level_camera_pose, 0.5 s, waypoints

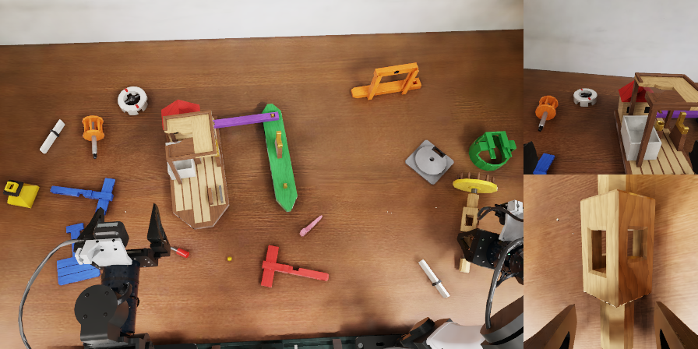R 436 881 209, -19 87 46, 95 29 -15, 46. L -228 717 218, -4 8 100, 99 -9 5, 95. Camera 914, 0 93 37, 100 0 0
R609720302481587546595529485046 L443679304496508600599491505095

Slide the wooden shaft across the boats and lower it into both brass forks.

R609721303481587546594529484001
